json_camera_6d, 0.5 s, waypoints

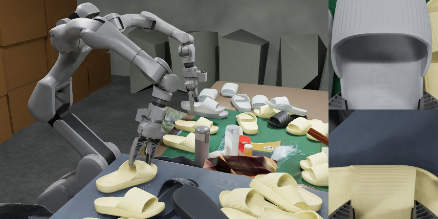R -95 210 1506, -30 95 10, 75 17 64, 71. L 184 -22 2328, 15 95 27, -36 31 -88, 91. Camera 879, 0 -94 -34
{"right": {"position": [-0.095, 0.210, 1.506], "rotation": [-0.585, -0.272, 0.764, 0.752, 0.171, 0.637], "gripper": 0.071}, "left": {"position": [0.184, -0.022, 2.328], "rotation": [0.919, -0.037, -0.393, -0.363, 0.310, -0.879], "gripper": 0.091}}

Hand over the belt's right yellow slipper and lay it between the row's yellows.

{"right": {"position": [-0.095, 0.177, 1.496], "rotation": [-0.590, -0.270, 0.761, 0.749, 0.168, 0.641], "gripper": 0.064}, "left": {"position": [0.187, 0.030, 2.357], "rotation": [0.922, -0.040, -0.385, -0.353, 0.321, -0.879], "gripper": 0.084}}
